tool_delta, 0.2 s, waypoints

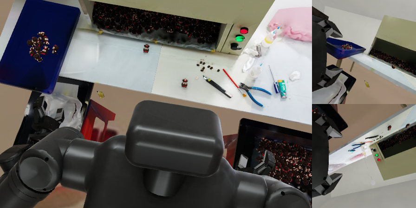R 334 950 112, 36 18 92, 41 -91 1, 107. L -396 1046 309, 7 18 98, 38 90 -19, 97. Camera 1100, 0 96 27, 100 0 0

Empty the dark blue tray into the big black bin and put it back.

R482504463493503480500 L445491505509504522499
